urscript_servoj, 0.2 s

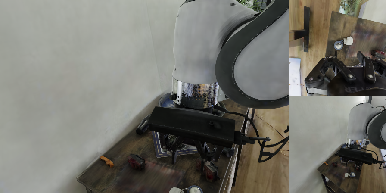R joints 16 18 -3 -137 3 158 89, 503 114 93, 4 3 -100, 98 19 4, 60. Camera 379 434 431, 53 -73 -42, -83 -56 -7
servoj([0.2710, 0.3220, -0.0483, -2.3827, 0.0453, 2.7661, 1.5580])
rq_move(82)

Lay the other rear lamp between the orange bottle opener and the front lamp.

servoj([0.2217, 0.3798, -0.0201, -2.2919, -0.0130, 2.7563, 1.3368])
